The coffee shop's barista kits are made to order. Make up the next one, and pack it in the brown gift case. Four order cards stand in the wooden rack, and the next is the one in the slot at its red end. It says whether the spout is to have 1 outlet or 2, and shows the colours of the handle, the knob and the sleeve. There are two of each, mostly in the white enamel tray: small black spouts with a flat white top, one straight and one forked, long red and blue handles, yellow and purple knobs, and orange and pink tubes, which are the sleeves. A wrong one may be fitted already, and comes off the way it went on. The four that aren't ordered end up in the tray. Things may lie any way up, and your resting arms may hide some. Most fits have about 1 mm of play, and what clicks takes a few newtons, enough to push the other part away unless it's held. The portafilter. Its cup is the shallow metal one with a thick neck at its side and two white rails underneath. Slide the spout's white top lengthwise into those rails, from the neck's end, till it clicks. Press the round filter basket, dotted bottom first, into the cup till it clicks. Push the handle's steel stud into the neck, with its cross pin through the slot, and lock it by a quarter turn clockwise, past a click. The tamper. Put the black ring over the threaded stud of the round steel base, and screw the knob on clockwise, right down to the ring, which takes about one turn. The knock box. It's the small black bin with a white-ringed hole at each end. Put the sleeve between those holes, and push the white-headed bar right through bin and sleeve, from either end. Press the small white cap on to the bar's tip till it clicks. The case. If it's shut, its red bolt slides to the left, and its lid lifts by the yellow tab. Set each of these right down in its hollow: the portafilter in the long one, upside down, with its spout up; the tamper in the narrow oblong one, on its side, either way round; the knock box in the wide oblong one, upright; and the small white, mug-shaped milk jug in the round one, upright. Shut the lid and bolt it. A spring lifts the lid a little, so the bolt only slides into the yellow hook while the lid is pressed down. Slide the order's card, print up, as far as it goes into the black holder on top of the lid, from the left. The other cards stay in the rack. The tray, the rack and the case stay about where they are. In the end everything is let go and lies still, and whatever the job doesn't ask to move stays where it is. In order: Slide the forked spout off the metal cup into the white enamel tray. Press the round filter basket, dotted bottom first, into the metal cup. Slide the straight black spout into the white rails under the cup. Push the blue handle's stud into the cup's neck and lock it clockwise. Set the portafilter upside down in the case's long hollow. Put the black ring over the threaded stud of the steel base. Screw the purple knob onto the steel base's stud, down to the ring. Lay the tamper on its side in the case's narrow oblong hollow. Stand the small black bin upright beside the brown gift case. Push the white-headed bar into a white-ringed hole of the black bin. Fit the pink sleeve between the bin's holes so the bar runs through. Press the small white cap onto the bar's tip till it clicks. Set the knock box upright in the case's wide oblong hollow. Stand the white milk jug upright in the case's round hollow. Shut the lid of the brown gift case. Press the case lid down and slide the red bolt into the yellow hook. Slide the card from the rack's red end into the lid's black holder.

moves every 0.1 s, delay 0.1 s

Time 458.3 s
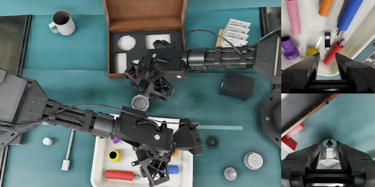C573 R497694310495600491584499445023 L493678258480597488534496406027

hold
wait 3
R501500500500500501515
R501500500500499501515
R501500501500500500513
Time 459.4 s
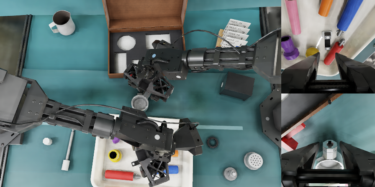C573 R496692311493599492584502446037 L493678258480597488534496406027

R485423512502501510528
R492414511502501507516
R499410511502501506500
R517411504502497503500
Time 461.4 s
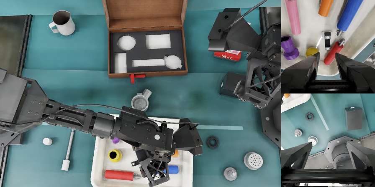C573 R554632291504600498531501595064 L493678258480597488534496406027

R516554446503505493500
R515555449504522498500
R519555451504527500500
R526555455504529501500
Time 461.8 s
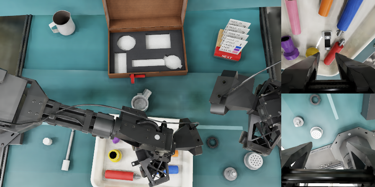C573 R561651273509600501548494588064 L493678258480597488534496406027

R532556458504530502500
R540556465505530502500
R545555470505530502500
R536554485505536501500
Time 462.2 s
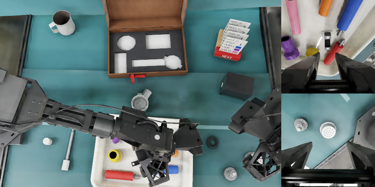C573 R574670259508600504579491561064 L493678258480597488534496406027

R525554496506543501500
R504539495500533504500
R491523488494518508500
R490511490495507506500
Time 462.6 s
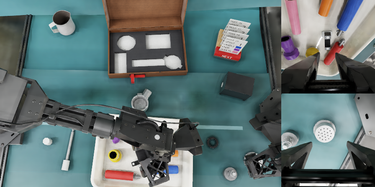C573 R577683256503600501597497524064 L493678258480597488534496406027

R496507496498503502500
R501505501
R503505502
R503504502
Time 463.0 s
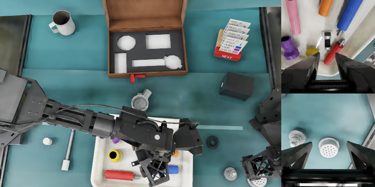C573 R576684254499600498597501523064 L493678258480597488534496406027

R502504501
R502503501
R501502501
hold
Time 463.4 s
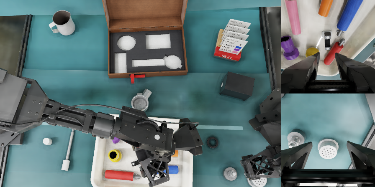C573 R576684255501600499598500522064 L493678258480597488534496406027

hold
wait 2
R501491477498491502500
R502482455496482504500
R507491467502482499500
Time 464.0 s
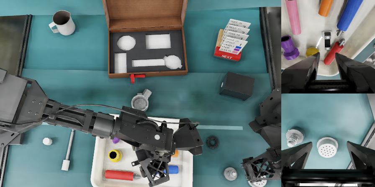C573 R577683249499600498595501531064 L493678258480597488534496406027

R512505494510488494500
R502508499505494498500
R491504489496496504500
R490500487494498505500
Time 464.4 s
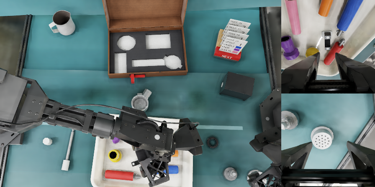C573 R579685246502600503592497540064 L493678258480597488534496406027

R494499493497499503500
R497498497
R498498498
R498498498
